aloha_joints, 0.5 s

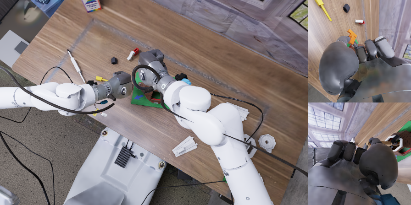R joints 14 -54 -59 -114 -70 48 10, 578 -10 326, 77 1 -64, -2 -100 -4, 12, tips -32 -156 233, -32 -175 235, -13 -152 139, 9 -147 136, 26 -157 126. L joints 27 58 47 -135 70 -16 -53, 490 121 157, 45 44 -77, 69 -73 -1, 13, tips -33 147 234, -33 169 234, -12 143 142, 9 141 144, 23 151 131. Camera 318 -134 956, 20 11 -97, 48 -88 0
[0.467, 1.008, 0.821, -2.348, 1.230, -0.286, -0.930, 0.14, -0.033, 0.147, 0.234, -0.033, 0.169, 0.234, -0.012, 0.143, 0.142, 0.009, 0.141, 0.144, 0.023, 0.151, 0.131, 0.236, -0.938, -1.026, -1.988, -1.220, 0.844, 0.179, 0.12, -0.032, -0.156, 0.233, -0.032, -0.175, 0.235, -0.013, -0.152, 0.139, 0.009, -0.147, 0.136, 0.026, -0.157, 0.126]

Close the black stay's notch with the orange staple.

[0.372, 0.888, 0.886, -2.334, 1.227, -0.389, -0.953, 0.00, -0.033, 0.147, 0.234, -0.033, 0.169, 0.234, -0.012, 0.144, 0.142, 0.009, 0.141, 0.144, 0.023, 0.151, 0.131, 0.236, -0.938, -1.026, -1.988, -1.220, 0.844, 0.179, 0.00, -0.032, -0.156, 0.234, -0.032, -0.174, 0.235, -0.013, -0.152, 0.139, 0.009, -0.147, 0.136, 0.026, -0.157, 0.126]
